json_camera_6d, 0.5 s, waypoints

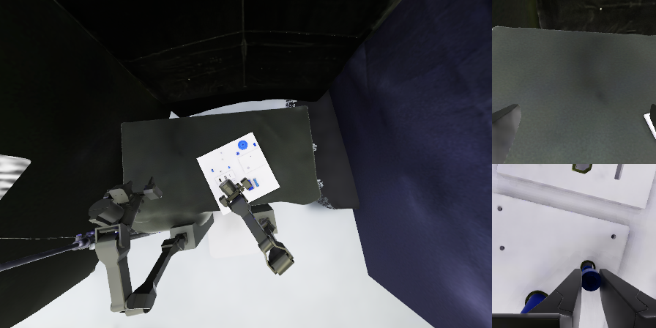R -67 144 858, -17 -11 98, 77 -63 6, 9. L -442 74 622, -15 -70 70, 98 -18 3, 86. Camera 918, 0 -9 -100
{"right": {"position": [-0.067, 0.144, 0.858], "rotation": [-0.614, -0.767, -0.186, 0.772, -0.633, 0.063], "gripper": 0.009}, "left": {"position": [-0.442, 0.074, 0.622], "rotation": [-0.109, -0.688, -0.718, 0.983, -0.183, 0.027], "gripper": 0.086}}

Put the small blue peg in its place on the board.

{"right": {"position": [-0.067, 0.145, 0.864], "rotation": [-0.610, -0.771, -0.183, 0.775, -0.629, 0.064], "gripper": 0.000}, "left": {"position": [-0.442, 0.074, 0.622], "rotation": [-0.108, -0.687, -0.718, 0.983, -0.182, 0.027], "gripper": 0.086}}
